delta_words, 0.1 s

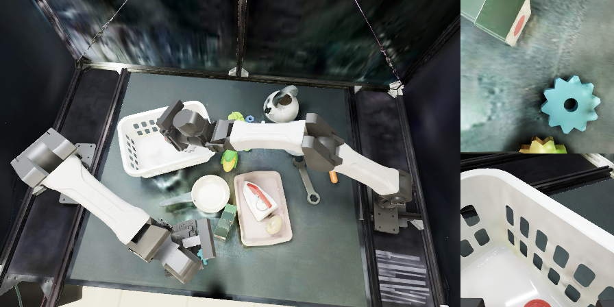R -178 799 416, -77 50 40, 47 1 88, 26. L -137 819 65, 26 96 6, 21 1 -98, 74. Camera 832, 2 91 41, 100 -2 0

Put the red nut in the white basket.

R left 1 up 2 open 18 L up 1 near 1 tipaway 0 close 41
